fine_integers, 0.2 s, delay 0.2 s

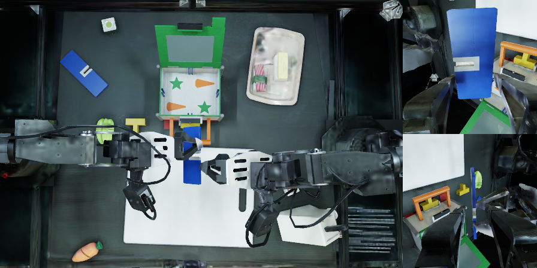R -30 -38 257, -5 71 -71, -1 71 71, 25. L 14 6 226, 0 -71 -71, 0 71 -71, 49. Camera -4 -6 856, 7 -2 -100, 0 -100 2
-2993,-3808,25683,366,-28629,-11877,2471,1396,600,22650,27,28975,-11998,4941

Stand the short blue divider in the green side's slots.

-2558,-1529,23483,686,-28635,-12059,2568,1397,600,22650,27,28974,-11998,3578
